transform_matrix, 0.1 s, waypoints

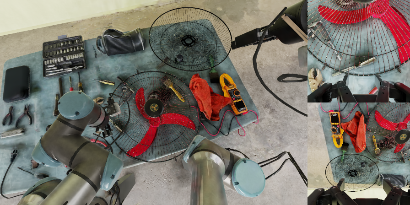R 378 -335 425, 48 3 -88, -3 100 2, 87. L 331 178 104, 4 2 -100, -99 -15 -4, 62. Camera 148 4 757, 33 -8 -94, -25 -97 0
right matrix: -0.879 -0.027 0.475 0.378 -0.014 0.999 0.031 -0.335 -0.476 0.021 -0.879 0.425; gripper: 0.087
left matrix: 0.152 -0.988 0.038 0.331 -0.988 -0.151 0.024 0.178 -0.018 -0.041 -0.999 0.104; gripper: 0.062

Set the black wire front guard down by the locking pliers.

left matrix: 0.151 -0.988 0.035 0.325 -0.988 -0.151 0.024 0.184 -0.018 -0.038 -0.999 0.100
